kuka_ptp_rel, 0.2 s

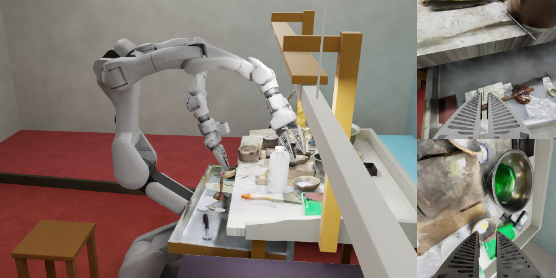R joints 26 -2 -130 -60 52 -71 36, 717 -222 326, 42 -45 -79, 79 -25 56, 35. L joints -22 50 146 -139 -123 -5 53, 420 113 114, 42 -12 -90, -27 -96 0, 12. Camera 515 -1769 938, -9 94 -34, 100 9 0

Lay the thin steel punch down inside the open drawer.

END
